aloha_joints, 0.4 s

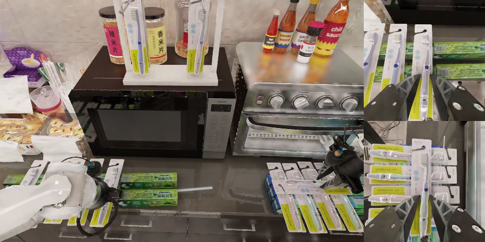R joints 4 -35 -12 -41 23 -20 85, 495 -452 85, 8 27 -96, 99 5 9, 21. L joints 23 -22 -15 -125 -139 26 73, 418 210 58, 45 0 -89, 4 -100 2, 20. Camera 82 -42 696, 74 5 -68, 6 -100 0
[0.400, -0.385, -0.256, -2.186, -2.424, 0.458, 1.273, 0.27, 0.071, -0.603, -0.205, -0.719, 0.396, -0.352, 1.487, 0.27]

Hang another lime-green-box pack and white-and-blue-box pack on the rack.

[0.400, -0.385, -0.256, -2.186, -2.423, 0.459, 1.273, 0.00, 0.070, -0.598, -0.206, -0.728, 0.396, -0.350, 1.483, 0.00]
